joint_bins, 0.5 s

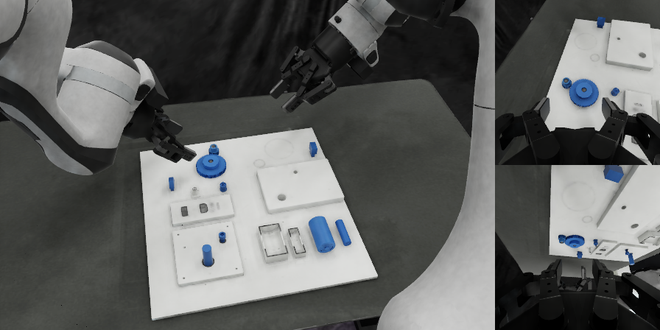R joints -6 34 -7 -100 48 100 -4, 590 -202 144, -18 75 -64, -97 -24 0, 41. L joints -14 25 -4 -123 -77 148 83, 560 6 90, 18 -62 -76, -97 -24 -3, 70. Camera -107 9 720, 67 -13 -73, -19 -98 0

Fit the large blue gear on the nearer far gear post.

128 128 128 128 128 128 128 124 128 127 128 127 127 128 129 212
